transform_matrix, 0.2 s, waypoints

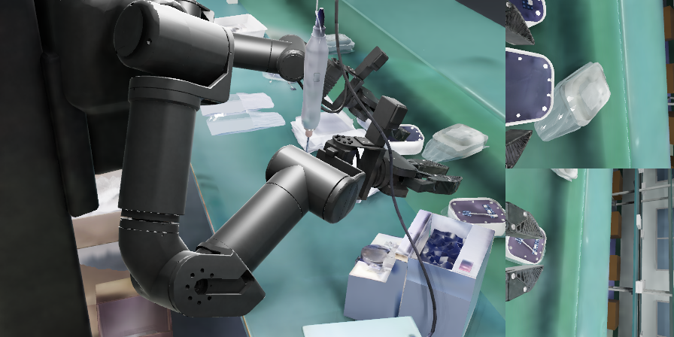R 477 -338 155, 93 -20 -30, -21 -98 0, 34. L 712 -14 48, 72 -40 -56, -49 -87 -1, 97. Camera -357 -933 754, 48 71 -51, 83 -56 0
right matrix: 0.297 -0.207 0.932 0.477 -0.063 -0.978 -0.197 -0.338 0.953 0.000 -0.303 0.155; gripper: 0.034
left matrix: 0.487 -0.491 0.723 0.712 -0.279 -0.871 -0.403 -0.014 0.828 -0.005 -0.561 0.048; gripper: 0.097

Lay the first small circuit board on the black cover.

right matrix: 0.296 -0.206 0.933 0.477 -0.061 -0.979 -0.197 -0.338 0.953 0.001 -0.302 0.155
left matrix: 0.486 -0.491 0.723 0.712 -0.281 -0.871 -0.403 -0.014 0.827 -0.007 -0.562 0.055; gripper: 0.098
